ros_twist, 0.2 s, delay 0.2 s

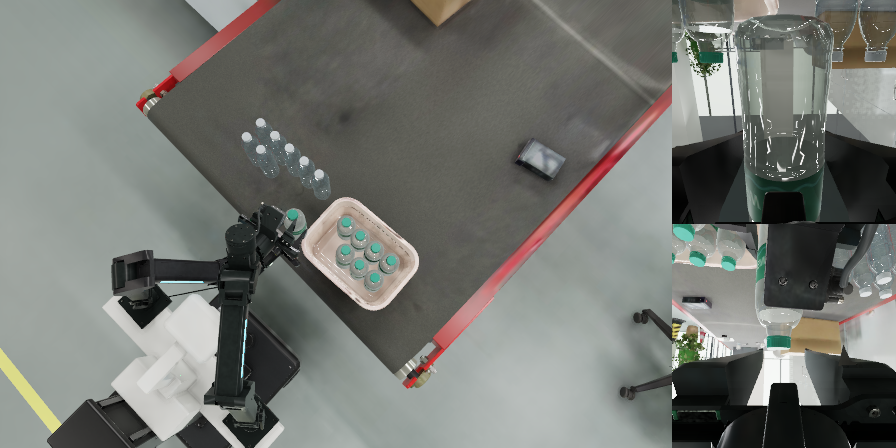R 446 42 398, 83 17 -52, -20 98 0, 44. L 466 41 261, 100 2 -6, -2 100 1, 57. Camera 345 -237 1488, 16 16 -97, 71 -71 0

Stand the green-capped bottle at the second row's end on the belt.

right_twist: {linear: {x: 0.052, y: -0.035, z: -0.037}, angular: {x: -0.01, y: -0.04, z: -0.16}}
right_gripper: {position: 0.044}
left_twist: {linear: {x: 0.028, y: 0.082, z: -0.027}, angular: {x: -0.01, y: -0.01, z: 0.31}}
left_gripper: {position: 0.017}
